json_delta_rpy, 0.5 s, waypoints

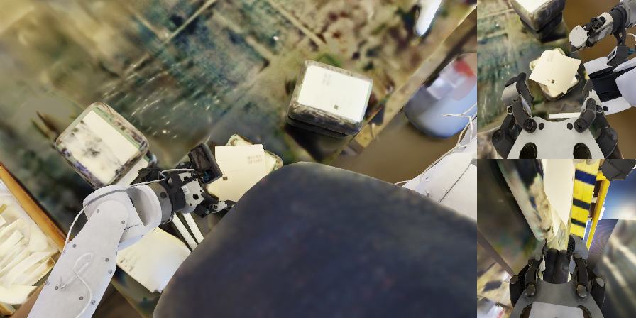R 207 -205 80, 96 13 -26, 27 -4 96, 38. L 305 -88 165, -25 -77 -58, -95 30 0, 100. Camera 175 -6 979, 16 -17 -97, -72 -69 0

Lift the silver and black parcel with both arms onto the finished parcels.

{"right": {"position": {"x": -16.7, "y": -15.7, "z": -2.5}, "rotation": {"roll": 17.4, "pitch": 13.4, "yaw": -0.1}, "grip": 0.49}, "left": {"position": {"x": 6.9, "y": 9.7, "z": -19.3}, "rotation": {"roll": 0.1, "pitch": 0.1, "yaw": 0.0}}}
